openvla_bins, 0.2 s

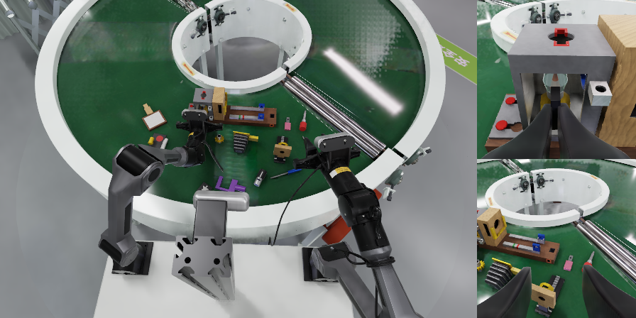R 200 -47 740, -19 -64 75, 98 -19 9, 42. L -133 -167 1050, 5 -73 68, 100 4 -2, 7. Camera 921, 1 -47 -88

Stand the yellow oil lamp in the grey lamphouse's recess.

128 128 128 128 128 128 110 128 128 128 128 128 128 0
